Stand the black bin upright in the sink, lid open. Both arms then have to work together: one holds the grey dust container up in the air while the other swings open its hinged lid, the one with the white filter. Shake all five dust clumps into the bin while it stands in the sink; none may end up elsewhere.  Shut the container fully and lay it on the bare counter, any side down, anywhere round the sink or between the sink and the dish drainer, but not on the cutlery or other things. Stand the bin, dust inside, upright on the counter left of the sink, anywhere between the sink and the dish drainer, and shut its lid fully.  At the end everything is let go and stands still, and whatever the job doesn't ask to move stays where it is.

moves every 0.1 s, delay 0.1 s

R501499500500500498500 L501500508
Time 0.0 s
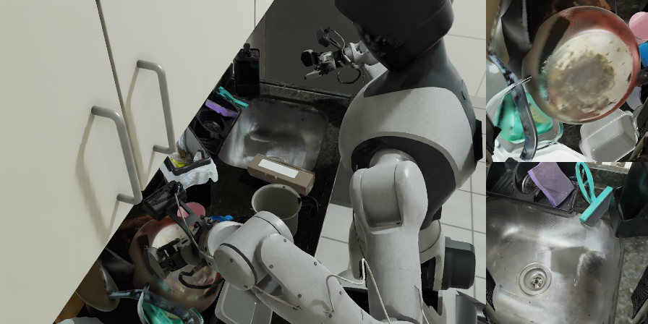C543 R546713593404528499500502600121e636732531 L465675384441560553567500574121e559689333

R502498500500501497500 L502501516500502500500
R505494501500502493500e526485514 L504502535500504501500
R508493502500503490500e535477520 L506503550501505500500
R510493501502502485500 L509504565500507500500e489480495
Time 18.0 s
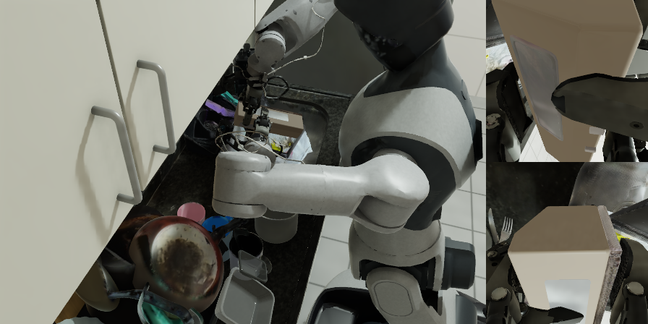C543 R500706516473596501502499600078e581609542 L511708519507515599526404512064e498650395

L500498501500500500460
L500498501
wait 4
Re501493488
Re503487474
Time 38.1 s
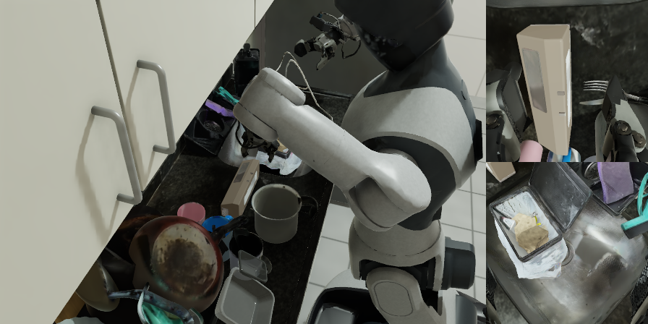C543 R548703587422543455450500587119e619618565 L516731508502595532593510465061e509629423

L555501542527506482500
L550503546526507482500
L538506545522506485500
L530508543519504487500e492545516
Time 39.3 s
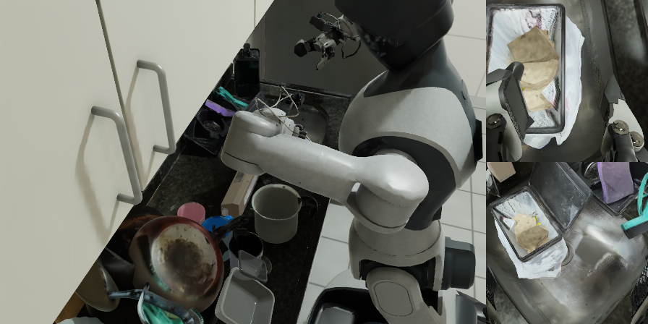C543 R548703587422543455450500587120e619618565 L541734535534562570590501456055e503652427

L498519500491500504480
L497527501488500506495e514493526
L501531506489501506500e518498532
L501533510491501506500
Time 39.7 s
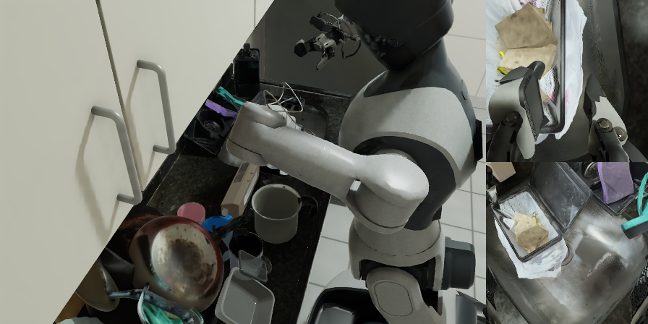C543 R548703587422543455450500587120e619618565 L541745536529574560590500456030e507653435

L505531515495500503500
L509529517
L508525516
L507520514
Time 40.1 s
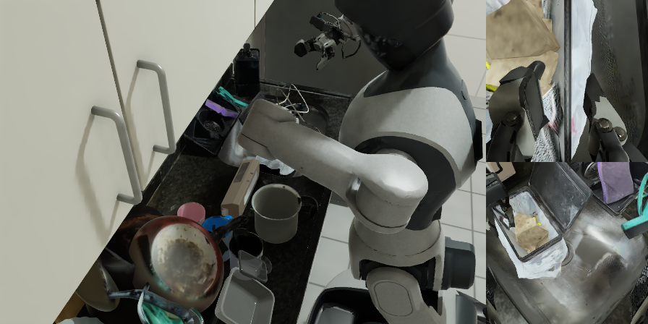C543 R548703587422543455450500587120e619618565 L543756542527578557590501456030e512658444

L504512510
L502507505e508502509
L500503503500501500469e506497507
L499501501500501500469
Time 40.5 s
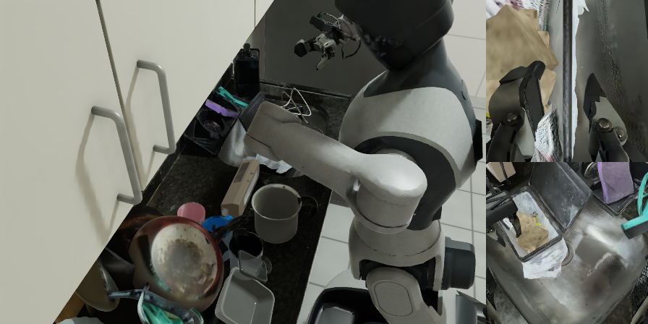C543 R548703587422543455450500587120e619618565 L544760545528578557589500455024e515662447

L498499501500500500482
L501500499499500500495
L501501499499500500495
L501501499500500500495
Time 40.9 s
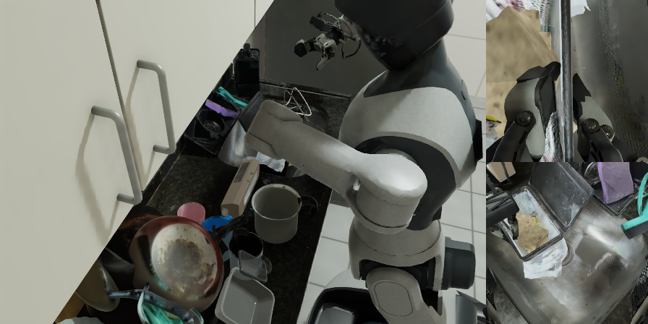C543 R548703587422543455450500587120e619618565 L544760545528578557589501455006e515662448

hold
hold
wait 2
L500499500500500501495
L499497500501500502495
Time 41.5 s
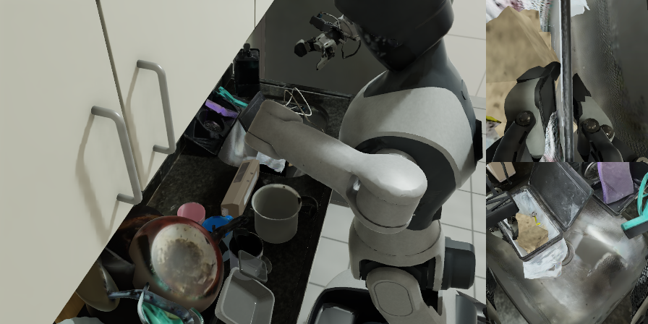C543 R548703587422543455450500587120e619618565 L544760545528578557589501455006e515661448

L500491500502500504495
L501484500503500506495
L506468501503501506495
L509454502504501505495
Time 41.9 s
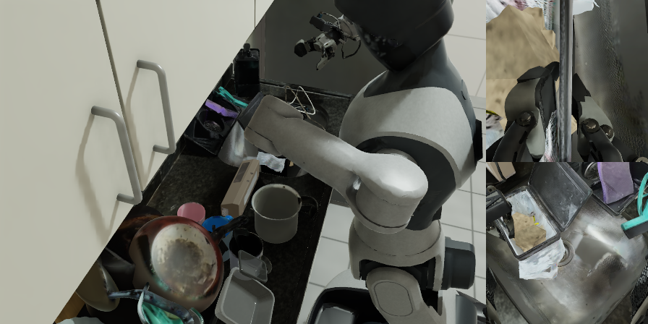C543 R548703587422543455450500587120e619618565 L545757543523579557589507455005e515656447

L509438504505500503495
L510431502503500501495
L507425504e495466478
L504422506503500501495e496468477
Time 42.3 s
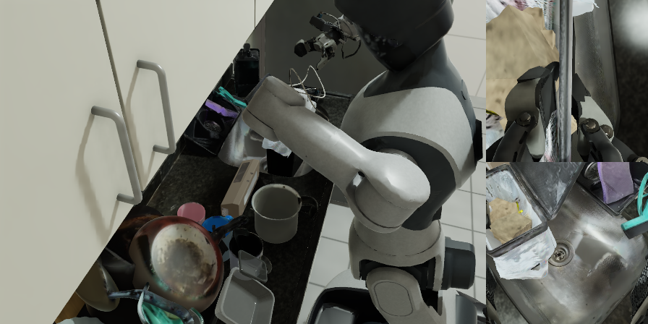C543 R548703587422543455450500587120e619618565 L549736541521579558589509455005e514642442

L499425504504499501495
L495428501504499501495
L484440488503498501495
L477450478503496501495
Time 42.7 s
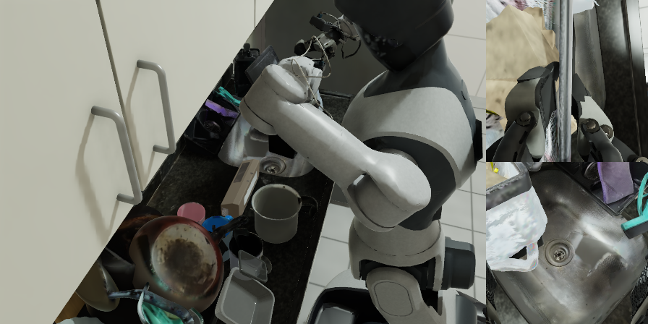C543 R548703587422543455450500587120e619618565 L549711539520579558589510456005e513630432

L467464464502495501495e499469451
L462471457503494501495e500472445
L452479457502493501495
L449482461502494501495
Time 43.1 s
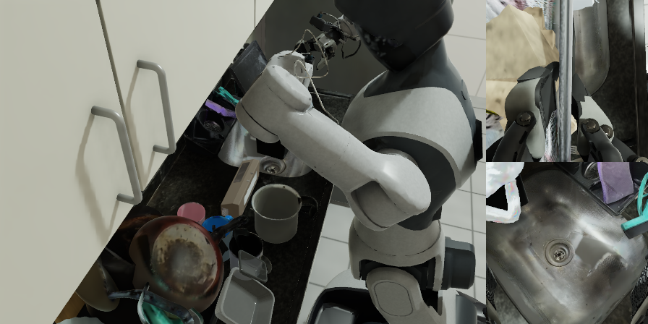C543 R548703587422543455450500587120e619618565 L536700523517578560592510461005e512621413

L443486466502495501495
L439488470502495501495
L434490473502494501495
L433490475503494501495
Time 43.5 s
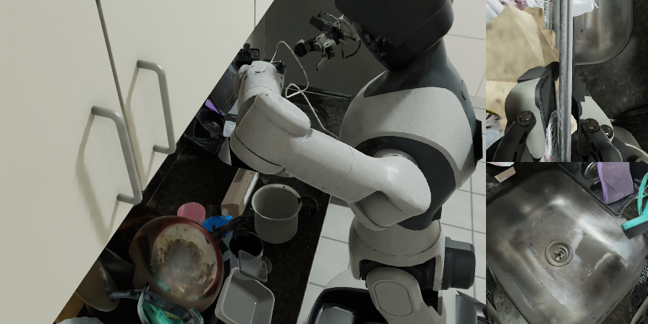C543 R548703587422543455450500587120e619618565 L515697508514578560594510466005e509622395

L436493476502494501495
L438497476502495501495
L450511481502496501495
L460524485502496501495
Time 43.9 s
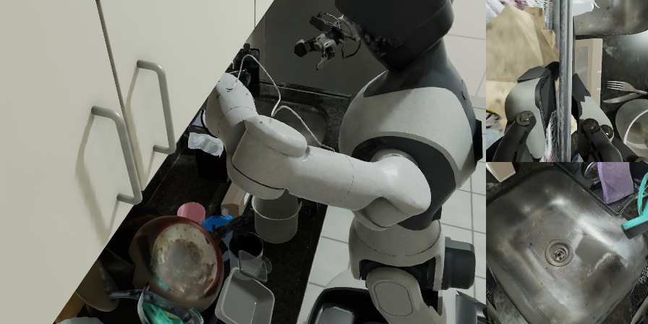C543 R548703587422543455450500587120e619618565 L491698497510578562595511471005e508626386

L479537491
L488543496
L495536500
L497527501
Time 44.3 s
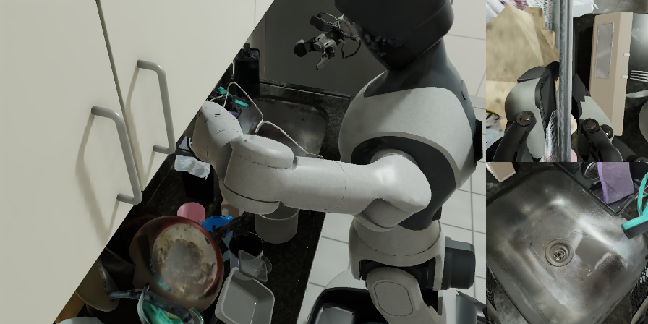C543 R548703587422543455450500587120e619618565 L484714492509578562596511473005e504634385

L497511504e495511500
L496503504e497508499
L496496505502499501535
L495496504502499501535
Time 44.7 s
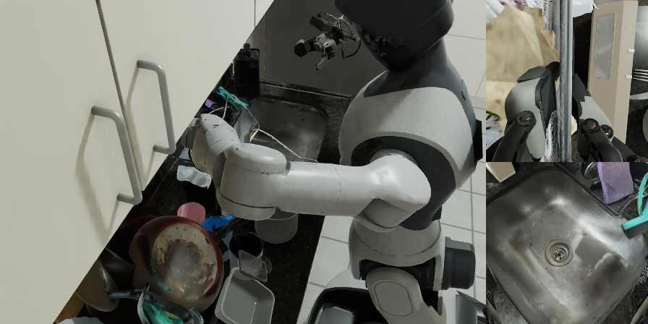C543 R548703587422543455450500587120e619618565 L484720492509578562596510473009e502638385

L496497502501499501527
L497498501501499501509
L498498501
L498497502
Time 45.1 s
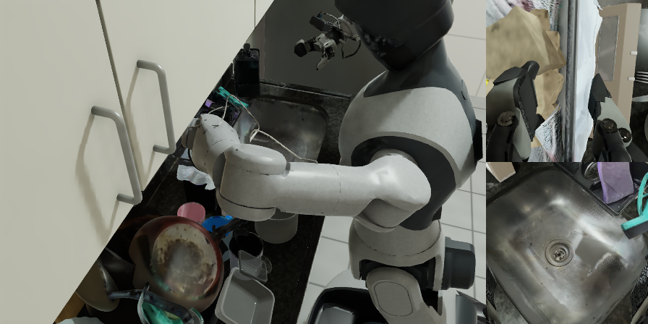C543 R548703587422543455450500587120e619618565 L483720493508577563596511474039e502638385

L498498502
L498499501
hold
hold
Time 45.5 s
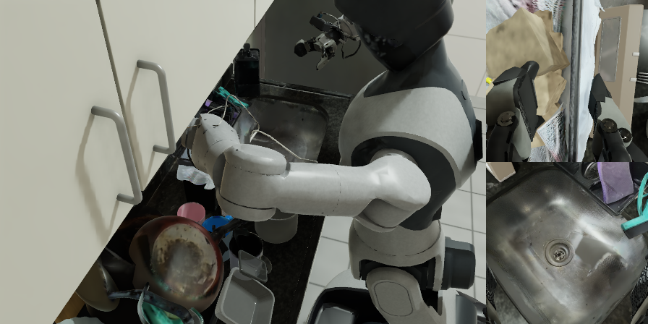C543 R548703587422543455450500587120e619618565 L483719493507577563596512474039e502638385

hold
L500493496
L499486492
L495471482
L493460475501498500500
L481454472503489498540
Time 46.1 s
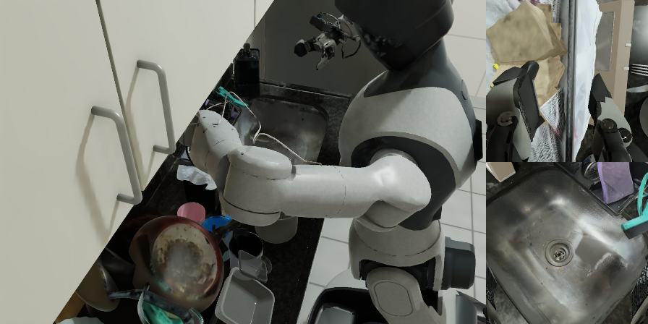C543 R548703587422543455450500587120e619618565 L482712488508577563596511474039e505636380

L473456470505483496540
L461459469506477494540
L456462471507474493529
L448470484506480496517
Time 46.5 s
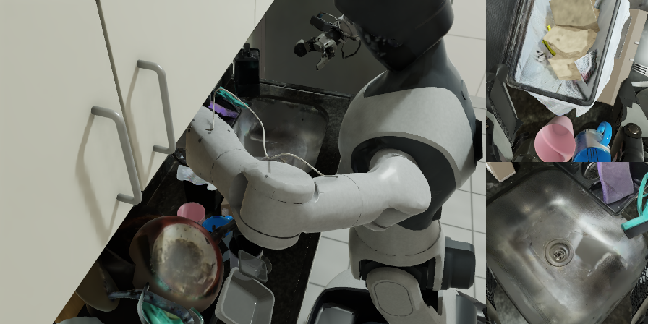C543 R548703587422543455450500587120e619618565 L470695477496572569600504501087e511633368

L445478495504488497507
L445489509501494498500
L445495518
L465504530
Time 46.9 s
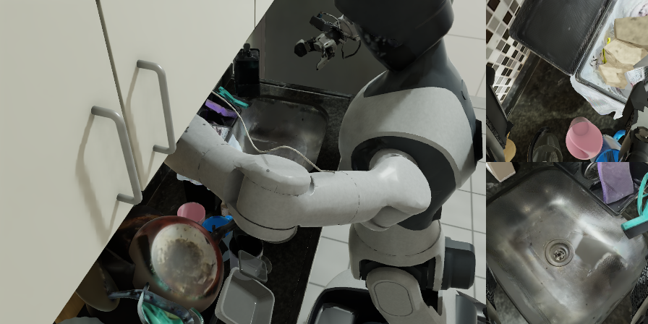C543 R548703587422543455450500587120e619618565 L448687476488569571599500517099e509633373

L482509535
L500510533
L506508527
L511499514
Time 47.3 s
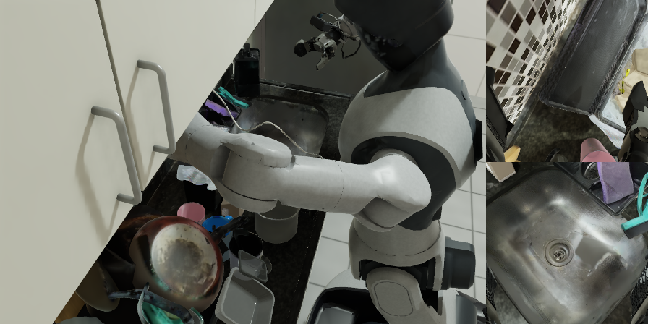C543 R548703587422543455450500587120e619618565 L442689489487569571598501518099e504634386

L514492503e502499492
L518485496e506495483
L522482495
L528483493
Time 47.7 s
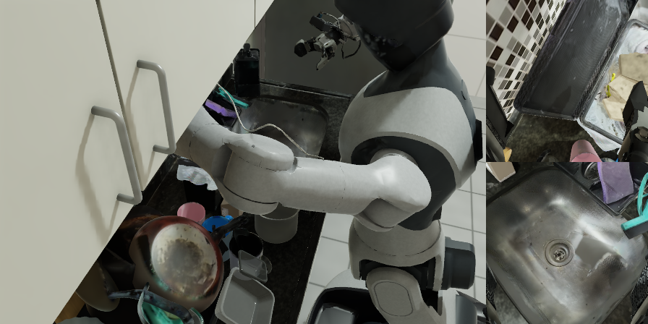C543 R548703587422543455450500587120e619618565 L448687490487570571598500518099e505633384

L533485492
L539493492
L543500492
L547513493
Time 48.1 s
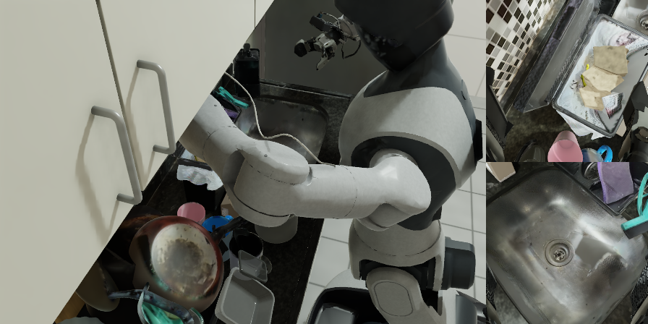C543 R548703587422543455450500587120e619618565 L460682487486569571598501519100e509630375

L549524493
L544531495
L541535498
L532535500
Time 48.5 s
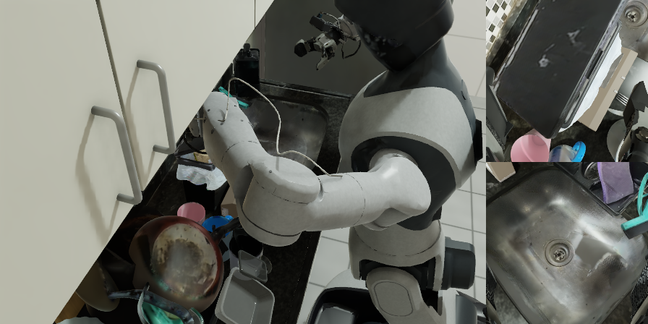C543 R548703587422543455450500587120e619618565 L478692485486569571598501518100e512631367

L526534501
L515523501
L510515501
L503506501
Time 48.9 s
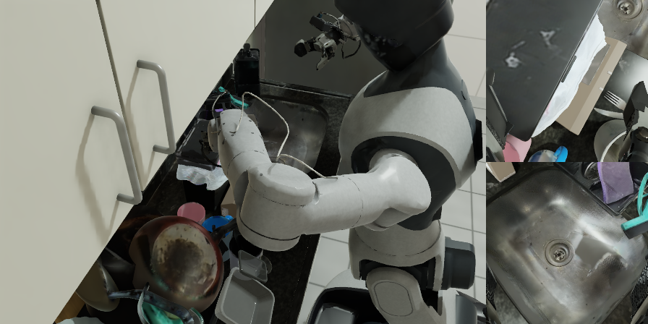C543 R548703587422543455450500587120e619618565 L486702486487569571598500518100e511634367

L502504499
L500502499
L500502499
hold
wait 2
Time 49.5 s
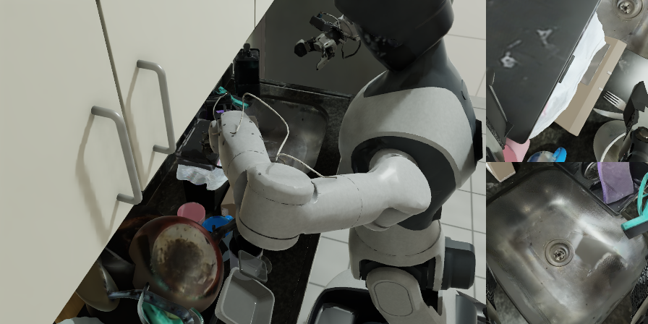C543 R548703587422543455450500587120e619618565 L487703486487569571598500517100e511634368

L501496500
L501491500
L503477496502501501500
L505465492504501501500
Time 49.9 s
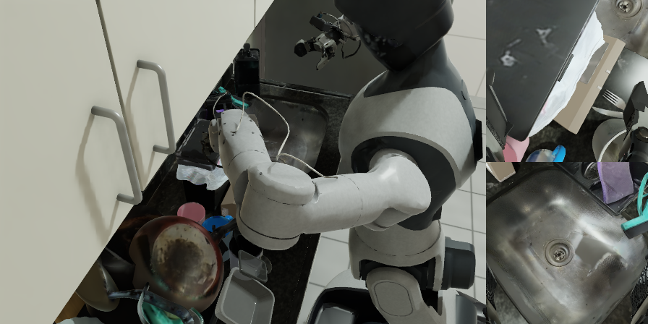C543 R548703587422543455450500587120e619618565 L487701486488570571599500517100e512634366

L508454484507502501521
L512448478509503502521
L513451477509502502514
L514456478509502502500
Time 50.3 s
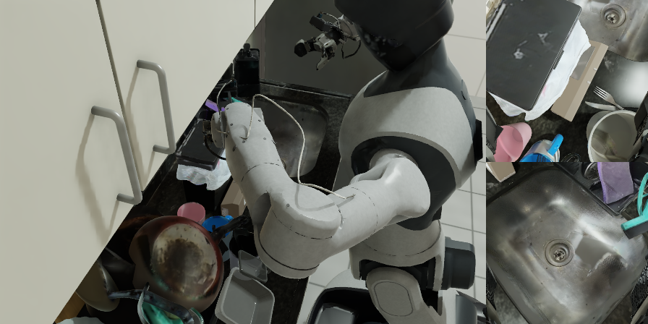C543 R548703587422543455450500587120e619618565 L491685478490563577599499514118e519635355

L510468484507501502500
L505478490505501502500
L504489496
L501495499
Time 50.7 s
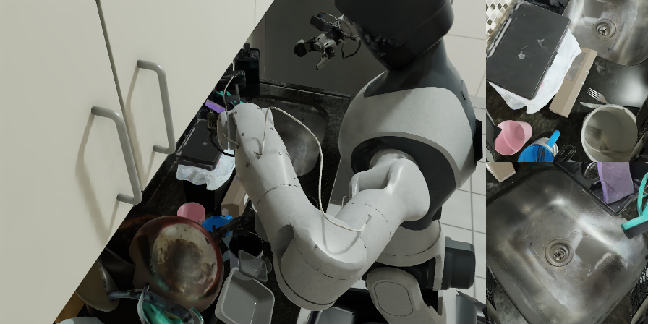C543 R548703587422543455450500587120e619618565 L494673472490556582599501512120e526640346

L501498500
L501498500
L501498500
L500498500
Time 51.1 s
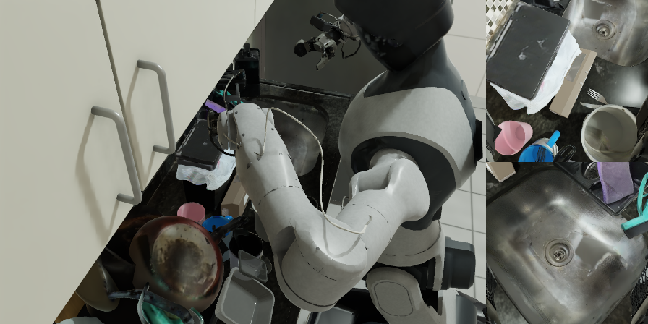C543 R548703587422543455450500587120e619618565 L495673472490556582599501511120e526641345

hold
hold
hold
hold
